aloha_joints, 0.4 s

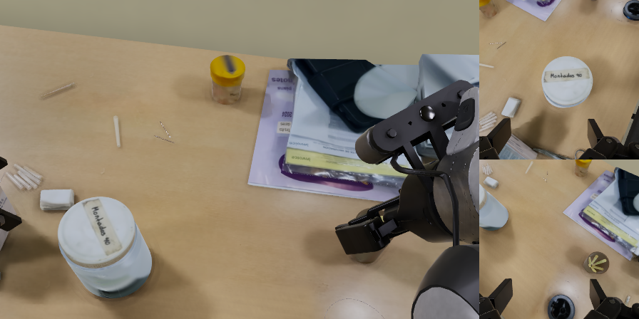R joints 24 -52 -4 -168 5 142 -22, 354 -154 306, 38 26 -89, 62 -78 4, 88. L joints -23 -48 36 -167 2 136 64, 358 283 243, 22 -40 -89, -87 -50 0, 88. Camera 4 -5 857, 59 1 -81, 11 -99 6
[-0.396, -0.837, 0.629, -2.907, 0.033, 2.378, 1.123, 1.00, 0.418, -0.902, -0.076, -2.929, 0.083, 2.486, -0.388, 1.00]

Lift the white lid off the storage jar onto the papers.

[-0.804, -0.551, 0.943, -2.744, 0.009, 2.380, 1.596, 1.00, 0.820, -0.438, -0.225, -2.754, 0.254, 2.711, -0.744, 1.00]
